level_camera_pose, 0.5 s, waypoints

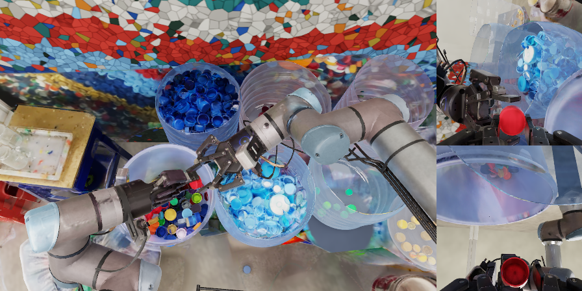R -50 646 179, -81 31 -49, 52 0 -85, 49. L -65 644 178, 79 46 41, -39 89 -24, 34. Camera 1005, 0 92 38, 100 0 0
R487661295419531451552500415049 L484661295579546541461589476034

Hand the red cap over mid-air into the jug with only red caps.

R486662294419532451552499414009 L484661295578547541460588475000
